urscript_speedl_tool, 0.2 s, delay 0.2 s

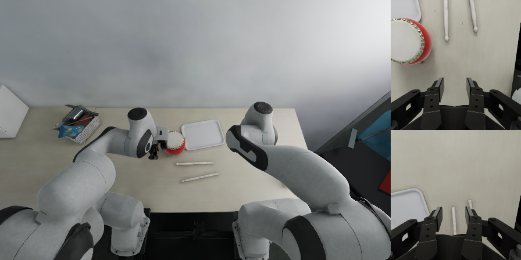R 231 915 454, -8 100 1, 1 1 -100, 36. L -177 931 424, 6 100 -2, 4 -2 -100, 36. Camera 1170, 2 86 51, 100 -2 0

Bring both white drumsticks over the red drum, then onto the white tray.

speedl(in_tool([-0.061, -0.003, 0.106, -0.01, -0.07, -0.04]), a=5) # right
rq_move(147) # right
speedl(in_tool([0.088, 0.037, 0.102, 0.03, 0.07, -0.10]), a=5) # left
rq_move(148) # left
